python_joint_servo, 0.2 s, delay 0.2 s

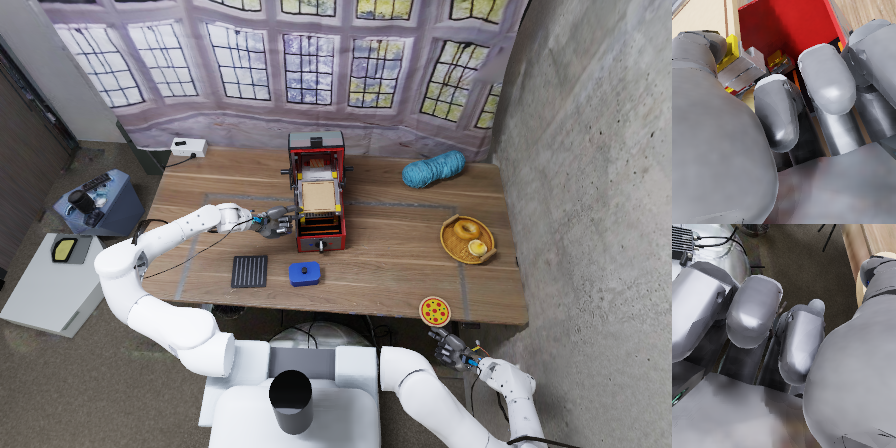R joints -121 -49 33 -100 79 -38 21, 231 -397 2, 55 83 -8, 11 2 99, 36, tips -46 -142 236, -45 -189 238, -15 -137 142, 7 -135 145, 23 -142 130. L joints -24 68 101 -106 -134 24 21, 569 78 201, 29 -96 0, 0 0 -100, 25, tips -36 147 230, -36 183 231, -12 139 145, 10 140 147, 28 145 133. Camera -161 -49 1350, 52 0 -86, 4 -100 2
right.servo_j([-2.107, -0.863, 0.573, -1.737, 1.381, -0.655, 0.359])
right.gripper.move(0.036)
right.move_thumb(-0.046, -0.142, 0.236)
right.move_index(-0.045, -0.189, 0.238)
right.move_middle(-0.015, -0.137, 0.142)
right.move_ring(0.007, -0.135, 0.145)
right.move_little(0.023, -0.142, 0.130)
left.servo_j([-0.417, 1.183, 1.764, -1.857, -2.342, 0.426, 0.373])
left.gripper.move(0.025)
left.move_thumb(-0.036, 0.147, 0.230)
left.move_index(-0.036, 0.183, 0.231)
left.move_middle(-0.012, 0.139, 0.145)
left.move_ring(0.010, 0.140, 0.147)
left.move_little(0.028, 0.145, 0.133)

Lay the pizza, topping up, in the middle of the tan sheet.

right.servo_j([-2.071, -0.885, 0.557, -1.713, 1.390, -0.665, 0.354])
left.gripper.move(0.000)
left.move_thumb(-0.037, 0.146, 0.230)
